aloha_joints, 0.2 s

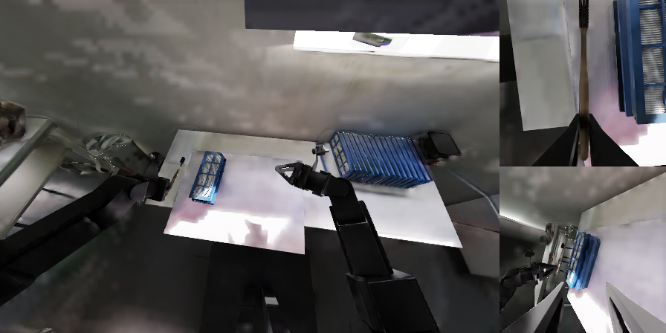R joints 8 8 8 -105 -67 4 54, 451 -52 178, 48 82 -32, 23 -47 -86, 43. L joints -9 -58 -28 112 50 22 -49, 408 338 118, 40 -8 -91, -21 -98 -1, 10. Torso joints 30. Base. Camera 218 26 634, 47 5 -88, 4 -100 -3
[-0.154, -1.006, -0.483, 1.962, 0.879, 0.387, -0.848, 0.10, 0.147, 0.136, 0.146, -1.831, -1.161, 0.062, 0.950, 0.43, 0.030, 0.000, 0.000, 0.000]

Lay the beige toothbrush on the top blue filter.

[-0.113, -0.951, -0.508, 2.006, 0.799, 0.431, -0.933, 0.00, 0.147, 0.136, 0.146, -1.831, -1.161, 0.062, 0.950, 0.44, 0.030, 0.000, 0.000, 0.000]
